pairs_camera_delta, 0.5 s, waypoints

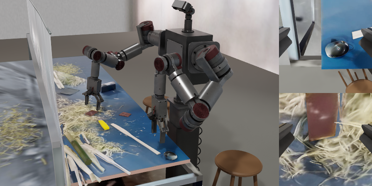R -299 94 2072, -13 90 41, -81 -34 48, 82. L 84 205 1486, -1 93 37, -34 -35 88, 82. Camera 841, 0 -94 -34

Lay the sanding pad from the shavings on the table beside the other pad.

R: position x=+3 y=+4 z=+1 rotation rx=+0.5 ry=+0.0 rz=-0.1 grip=-29 | L: position x=+0 y=+0 z=+0 rotation rx=-0.1 ry=-0.1 rz=-0.1
